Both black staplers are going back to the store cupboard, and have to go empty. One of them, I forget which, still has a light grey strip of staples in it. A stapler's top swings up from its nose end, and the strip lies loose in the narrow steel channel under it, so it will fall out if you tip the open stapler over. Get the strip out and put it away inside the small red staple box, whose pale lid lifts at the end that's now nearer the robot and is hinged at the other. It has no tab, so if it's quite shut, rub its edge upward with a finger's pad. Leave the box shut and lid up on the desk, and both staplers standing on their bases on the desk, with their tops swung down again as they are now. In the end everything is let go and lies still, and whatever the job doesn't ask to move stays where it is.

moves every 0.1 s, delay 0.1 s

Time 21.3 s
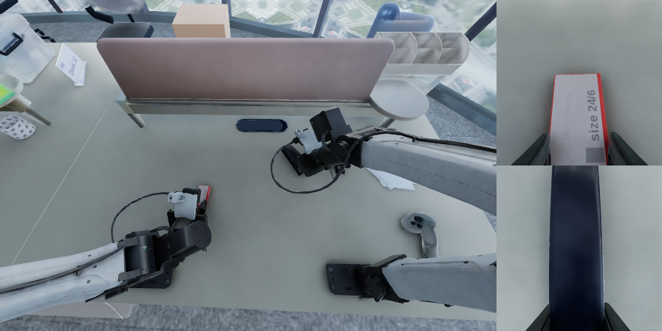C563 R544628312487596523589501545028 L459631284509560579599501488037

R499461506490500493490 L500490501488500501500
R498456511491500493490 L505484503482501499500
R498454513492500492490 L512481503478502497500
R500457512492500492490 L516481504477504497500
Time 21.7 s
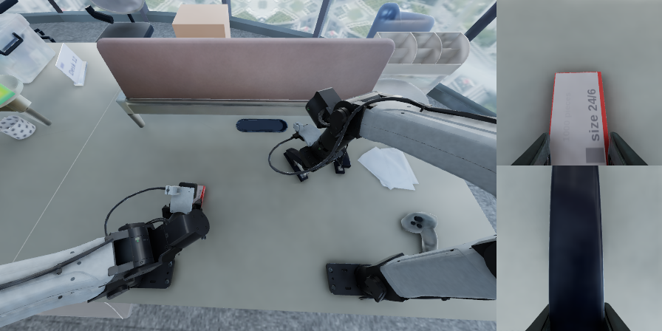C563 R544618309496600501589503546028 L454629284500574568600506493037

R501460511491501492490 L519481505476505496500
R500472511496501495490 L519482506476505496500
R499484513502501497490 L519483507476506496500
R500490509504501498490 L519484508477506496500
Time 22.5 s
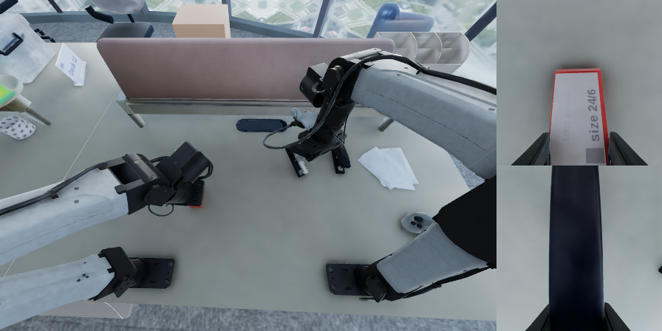C563 R544609311502600492588502547028 L456622288495598517600506493037

R501496504 L516489512478505495500
R501498502 L516491513480505495500
L515492513482504495500
L514493512486504495500
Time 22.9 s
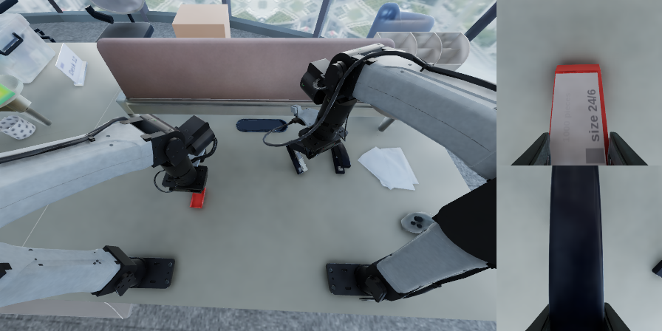C563 R544608312503600494589500546028 L457621291493599492599506491037

L513494512487503495500
L512494512486503495500
L511495512486502496500
L510496510492502496500
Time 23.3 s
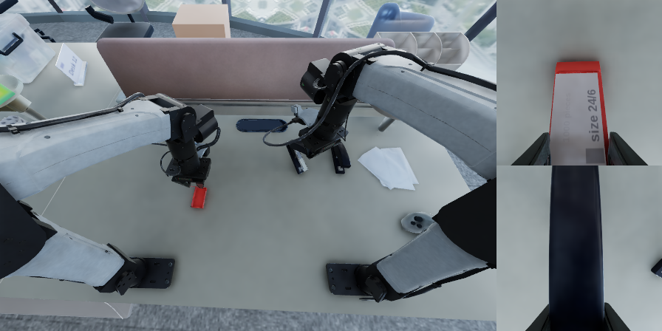C563 R545608312503600494589500546028 L458620294492596474599505490037

L510497507497502495500
L509497506500502495500
L508497505500502496500
L508497506500502496500
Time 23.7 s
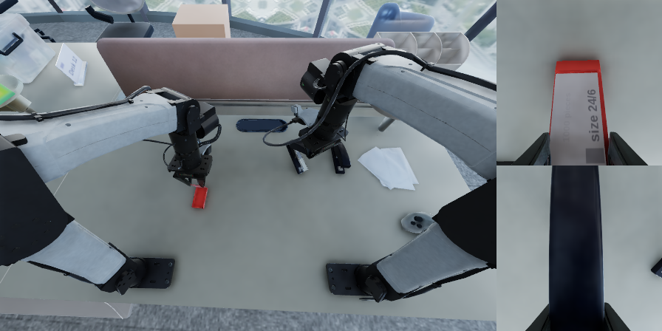C563 R544608312503600494589500546028 L459620294493596471599504489037

L508497506500501496500
L505498504500501497500
L503498502
hold
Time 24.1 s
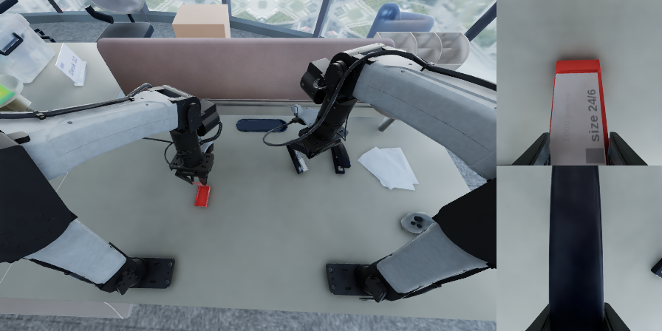C563 R544608312503600494589500546028 L460619295496596472599501488037

hold
hold
hold
hold
R500486496503501502490 L499500499500500500520
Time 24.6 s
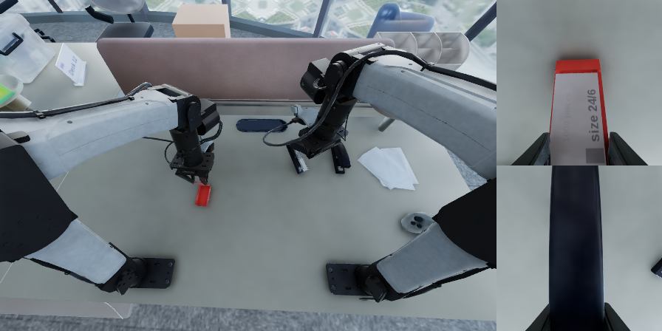C563 R544608312503600494589500546028 L461619295496596472599500488037

R500472492506502503490 L499500500500500500520
R493471490513505507490 L499500500500500500511
R485472490521508510490
R479485486522510511490 L500494500506500500500
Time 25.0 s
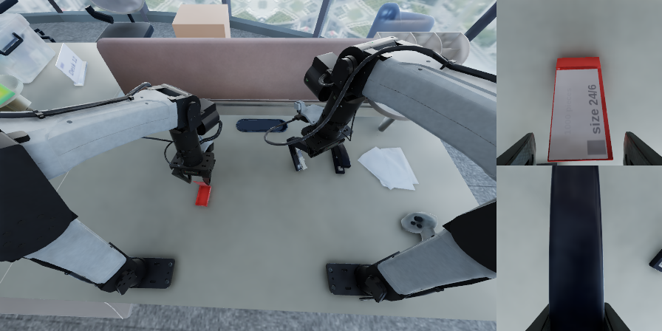C563 R543601312498600507590499543028 L461619295496596472599500488055

R479500481518512509490 L500488500513500499500
R478512482516514507490 L499479500520500499500
R479515484517515506490 L498471498525499499500
R481515487518516506490 L495464498523499500514
